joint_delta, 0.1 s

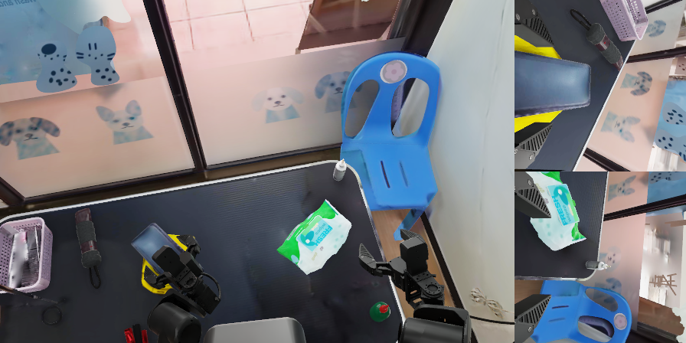R joints 28 -10 -35 -156 -4 68 42, 373 -353 185, 79 18 -59, 24 -97 3, 108. L joints 11 6 -17 -129 40 36 79, 422 233 98, 59 51 -63, 66 -75 1, 108. Camera 28 -18 1281, 46 -3 -89, -10 -99 -2

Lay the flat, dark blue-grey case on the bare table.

L503506494522493477487500
